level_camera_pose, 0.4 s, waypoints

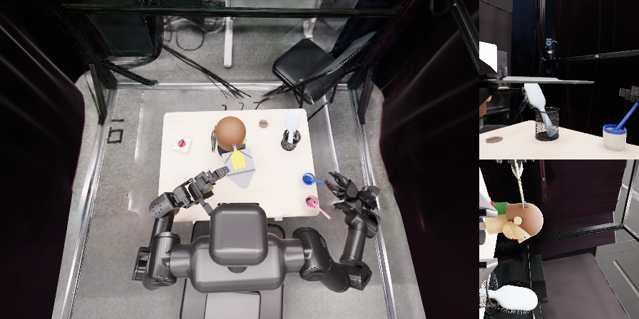R 415 1105 308, -79 -27 55, 53 14 83, 41. L -48 1070 332, 84 -1 54, 0 100 1, 2. Camera 1270, 1 94 33, 100 -1 0
R604776327421473555553514583041 L488768333584499554500600501002

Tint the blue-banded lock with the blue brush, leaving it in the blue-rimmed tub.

R607770325421474555554514583042 L488768333584499554500600501000
